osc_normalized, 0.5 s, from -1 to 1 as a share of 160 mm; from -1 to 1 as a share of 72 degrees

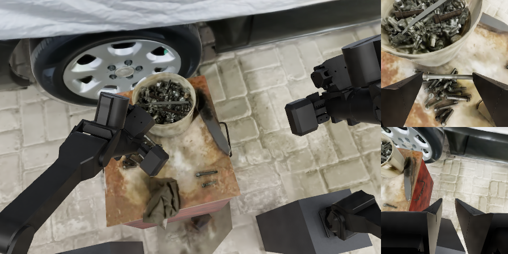R 242 -258 206, 49 9 -87, 18 -98 0, 20. L 289 105 58, 29 -43 -86, -81 -58 1, 77. Camera 32 48 759, 35 -8 -93, -21 -98 0

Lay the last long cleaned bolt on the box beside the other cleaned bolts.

[0.000, 0.000, 0.000, 0.000, 0.000, 0.000, 0.53, -0.455, -0.475, -0.026, 0.042, 0.067, 0.445, -0.64]
